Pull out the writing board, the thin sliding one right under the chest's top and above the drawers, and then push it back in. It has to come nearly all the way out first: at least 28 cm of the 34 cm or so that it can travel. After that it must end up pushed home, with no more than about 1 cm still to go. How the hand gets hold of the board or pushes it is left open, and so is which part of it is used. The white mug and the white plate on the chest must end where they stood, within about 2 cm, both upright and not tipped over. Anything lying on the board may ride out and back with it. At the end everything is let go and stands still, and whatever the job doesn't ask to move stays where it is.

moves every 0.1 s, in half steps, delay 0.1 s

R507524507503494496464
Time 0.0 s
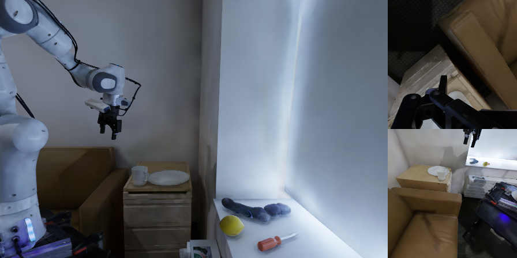C508 R396551531480597511421477557090e363445421

R512550516503488494464
R518576525505482491468
R523592532508478489478
R525598534508476487488
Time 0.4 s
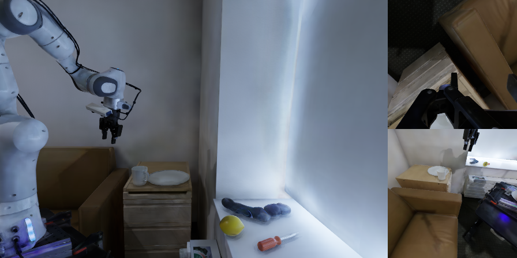C508 R397559533482598511417478551056e365446425

R520578529508480489500
R519574531508480489500
R521576534508478489500
R523582536508476487500
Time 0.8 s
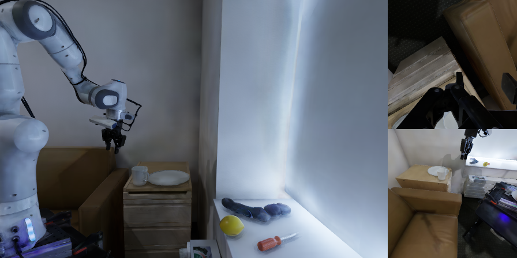C508 R400571536485598513411481542054e370447434

R518570531508480489500
R517574533508480489500
R519576535508478489500
R520584541510476489500
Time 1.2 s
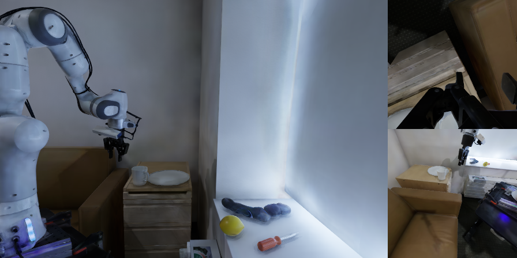C508 R402583539488598514407484533054e374449443

R517570537507480491500
R516572543507480491500
R517574549509480491500
R520582554510476489500
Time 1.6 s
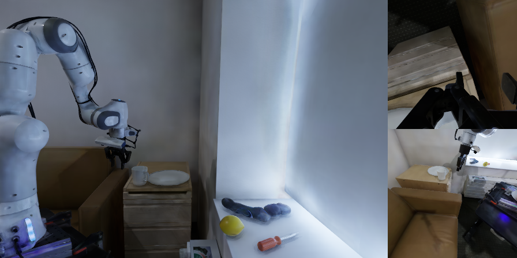C508 R404594542491598515403488523054e378453452

R517570547509482491500
R517574549509480491500
R516576553509480491500
R518582555510478489500
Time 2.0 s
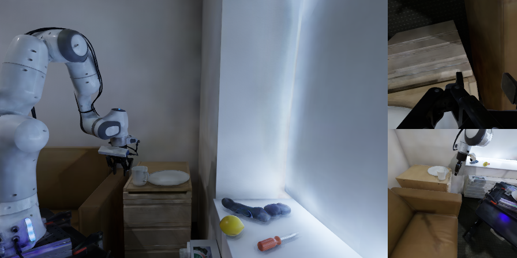C508 R405604546494598517401491514054e381458460

R519570549509482491500
R517566547509482491500
R515556545509484493500
R516548543507484493500
